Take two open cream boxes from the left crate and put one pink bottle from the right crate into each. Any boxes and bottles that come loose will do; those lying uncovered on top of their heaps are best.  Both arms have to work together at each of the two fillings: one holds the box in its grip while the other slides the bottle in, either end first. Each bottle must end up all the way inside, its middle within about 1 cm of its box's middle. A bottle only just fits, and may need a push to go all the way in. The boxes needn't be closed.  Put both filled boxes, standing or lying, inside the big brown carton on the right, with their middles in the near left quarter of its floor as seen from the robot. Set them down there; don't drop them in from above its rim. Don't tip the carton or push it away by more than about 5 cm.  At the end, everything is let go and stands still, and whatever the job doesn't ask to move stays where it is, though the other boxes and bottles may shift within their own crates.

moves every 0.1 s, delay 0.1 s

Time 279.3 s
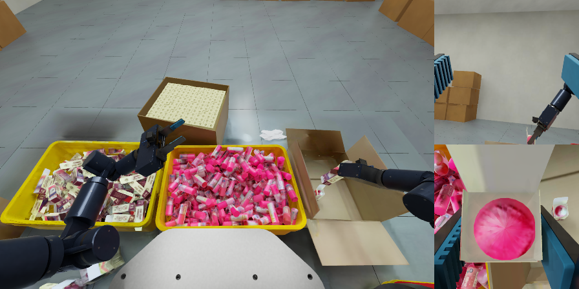C552 R630658333492583555597519486035e653622233 L481605347582445515514493401071e421628269 E500552

R560493467497497482500e526475469
R533495481498498490500e515485483
R512498493499499496500e505494494
R502500499
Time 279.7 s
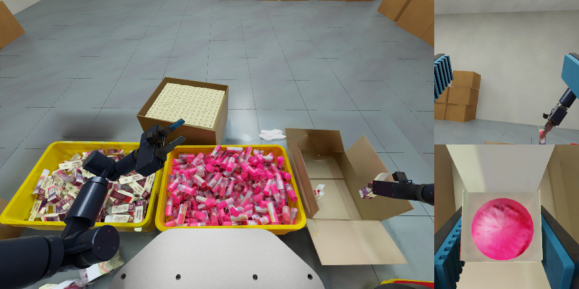C552 R647656324505585553599501489035e662615222 L482605347582445515513493401071e421628269 E500552

hold
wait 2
R500503501e500501500
R499513506500501501500e498502502
R498525513500503502500e497504505
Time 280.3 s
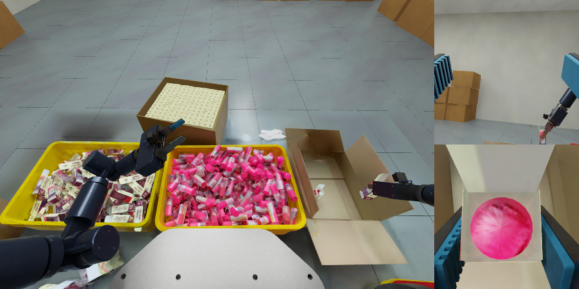C552 R647658325505585552599501489035e662615223 L481605347582445515514493401071e421628269 E500552

R498537517500504502500e495505509
R497545520500504502500e493507510
R495553519500504501500e492508513
R494558518e491508514
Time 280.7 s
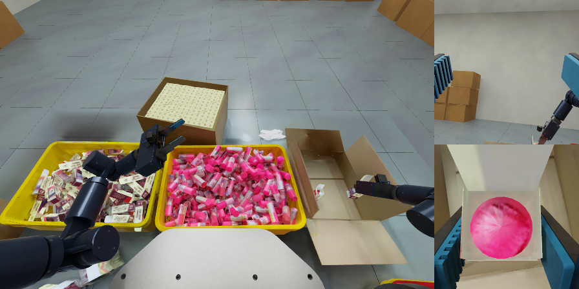C552 R646678333506585552598504482035e659618226 L481605347582445515514493401071e421628269 E500552

R494561515500501500500e490508515
R494561512e490508515
R493559508500498499500e489508515
R493554504500497498500e489507514
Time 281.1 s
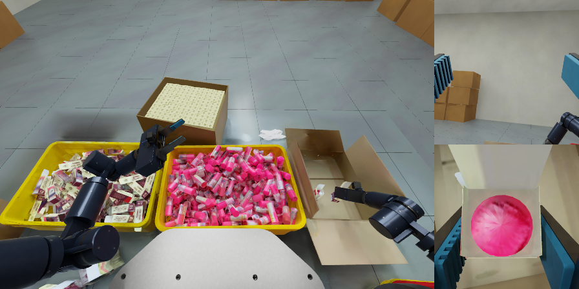C552 R644705338507585552598503482035e655621232 L481605347582445515514493401071e421628269 E500552

R494547501501496498500e490506513
R495541498500495498500e491505511
R495533497500496499500e492504510
R497524498500497499500e494503507
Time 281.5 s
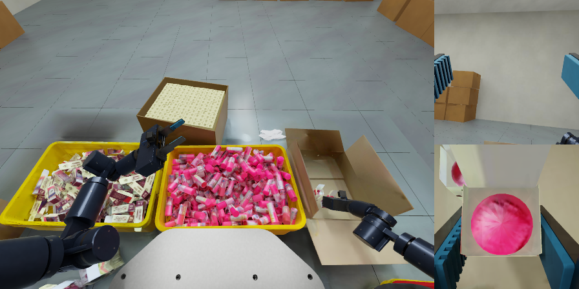C552 R641723337506585553599501487035e652623237 L481605347582445515514493401071e421628269 E500552

R498513499e497502504
R499504500e499501501
hold
hold
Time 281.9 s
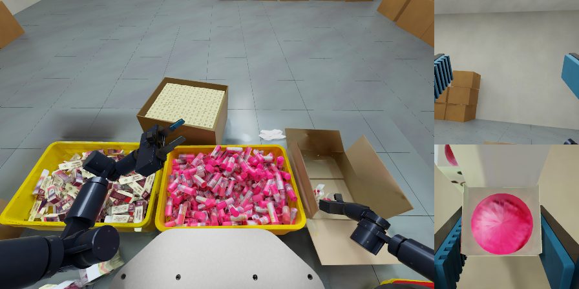C552 R641726337505585552599500489035e650624239 L481605347582445515514493401071e421628269 E500552

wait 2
R500506500e498502502
R500516500e491506505
R499517500e489507504
R498508500e494504502
hold
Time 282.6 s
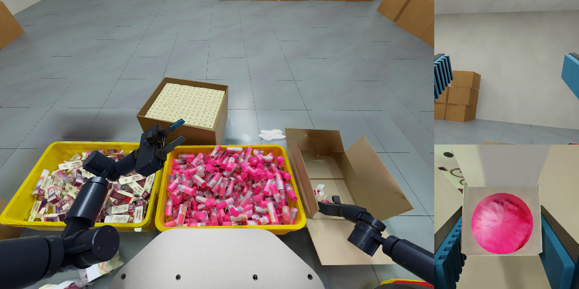C552 R641731337506585553599500489035e647626240 L481605347582445515514493401071e421628269 E500552

hold
hold
hold
R500501500500499500524
R500501500500499500524
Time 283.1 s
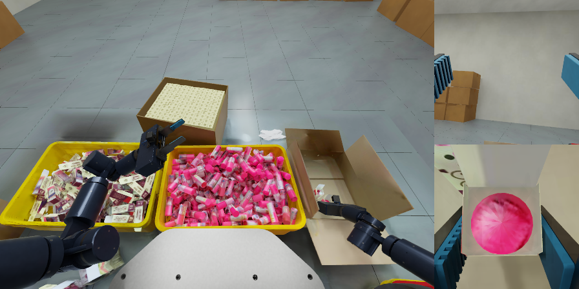C552 R641731337505585553599500489042e647626240 L481605347582445515514493401071e421628269 E500552

R501500500500500500509
hold
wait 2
R500494501
R500488501
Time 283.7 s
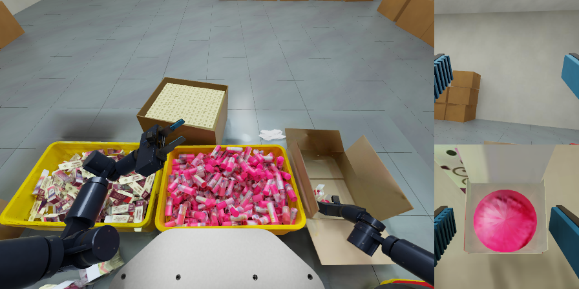C552 R640730337505585553599501490059e648625240 L481605347582445515514493401071e421628269 E500552

R501487500
R501487500
R501487501
R501487501
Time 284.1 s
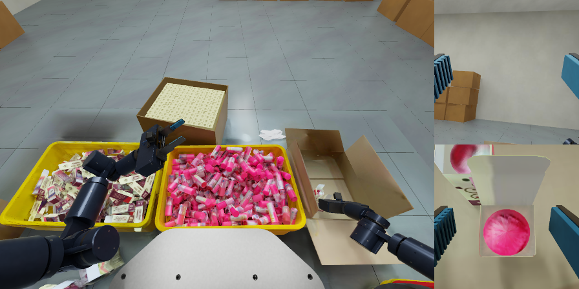C552 R640724339505585553599501490059e651623239 L481605347582445515514493401071e421628269 E500552

R501487500
R500487500
R501486501
R501486500
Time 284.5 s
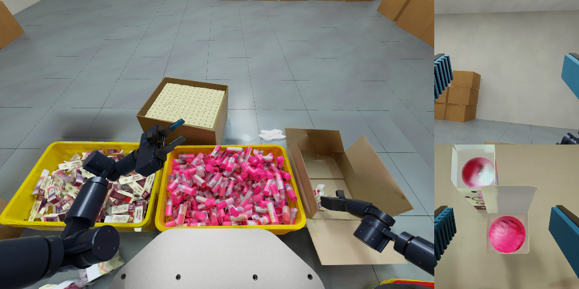C552 R640718339505585553599501490059e654621238 L481605347582445515514493401071e421628269 E500552

R501487500
R501487501
R500487501
R500487501
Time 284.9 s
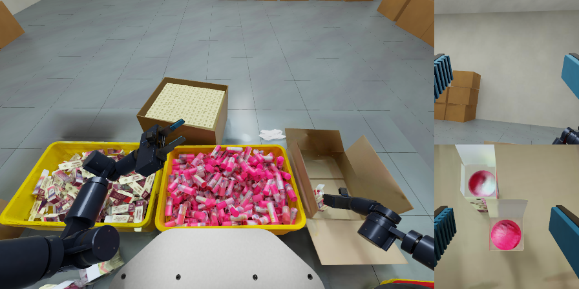C552 R640713339505585553599501490059e657618238 L481605347582445515514493401071e421628269 E500552

R501487501
R501487501
R501487500
R501486500
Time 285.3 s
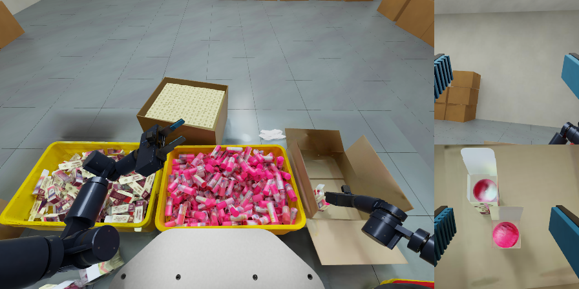C552 R640707339505585553599501490059e660616237 L481605347582445515514493401071e421628269 E500552

R501486501
R500487501
R500487501
R501487501
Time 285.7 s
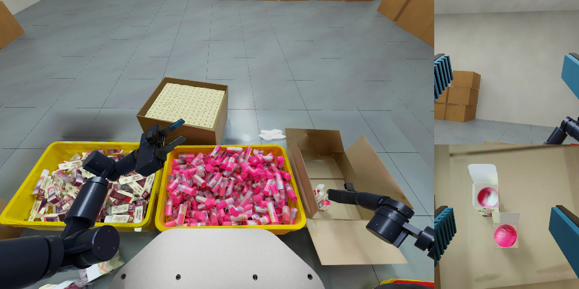C552 R640702339505585552599501490059e662614237 L481605347582445515514493401071e421628269 E500552

R501486501
R500487500
R500493500
hold
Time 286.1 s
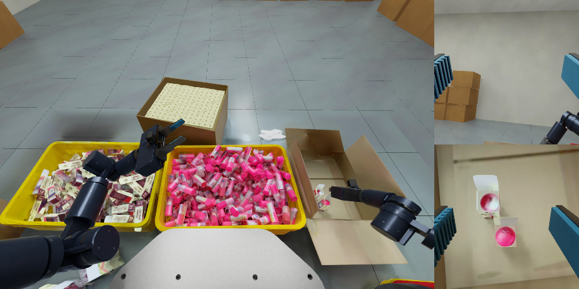C552 R640696339505585552599501490059e664612237 L481605347582445515514493401071e421628269 E500552

hold
hold
hold
hold
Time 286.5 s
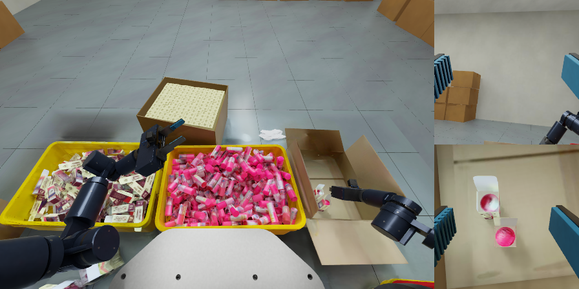C552 R640696339505585552599501490059e664612237 L481605347582445515514493401071e421628269 E500552

hold
hold
hold
hold
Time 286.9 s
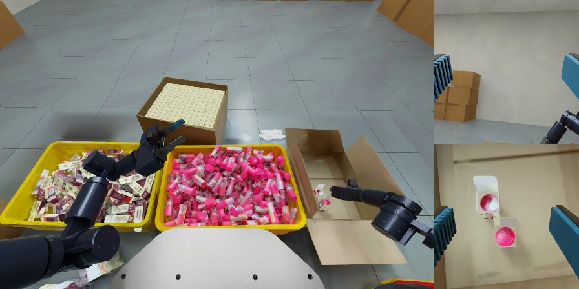C552 R640696339505585552599501490059e664612237 L481605347582445515514493401071e421628269 E500552

hold
hold
hold
hold
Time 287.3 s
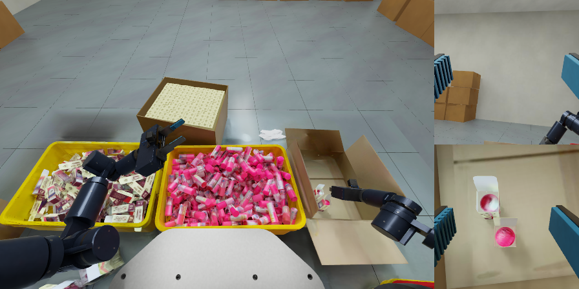C552 R640696339505585552599501490059e664612237 L481605347582445515514493401071e421628269 E500552

done
